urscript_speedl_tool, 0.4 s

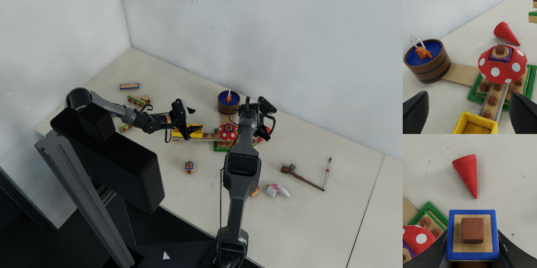R 204 1013 803, 24 89 38, 62 16 -77, 31. L -30 1015 853, 78 45 44, 35 27 -90, 70. Camera 1176, -1 79 61, 100 1 0

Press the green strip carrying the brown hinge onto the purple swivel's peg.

speedl(in_tool([0.016, -0.097, -0.030, 0.30, 0.14, -0.53]), a=5) # right
rq_move(255) # right
speedl(in_tool([-0.022, 0.021, 0.012, 0.00, 0.00, 0.10]), a=5) # left
rq_move(74) # left
